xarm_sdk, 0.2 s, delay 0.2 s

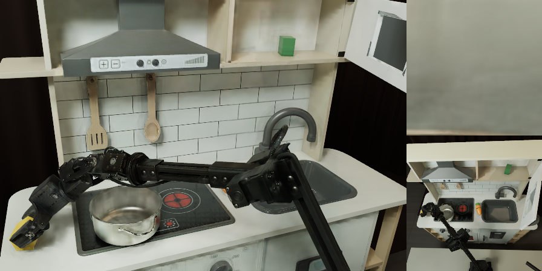R 356 383 90, 21 73 -65, -96 28 1, 49. Camera -200 336 460, 84 -39 -38, -41 -91 3
arm.set_servo_cartesian([356.5, 382.8, 90.1, 179.2, 49.3, -106.8])
arm.set_gripper_position(834)

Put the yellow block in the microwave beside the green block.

arm.set_servo_cartesian([356.5, 385.3, 86.6, 179.1, 49.2, -107.1])
arm.set_gripper_position(163)
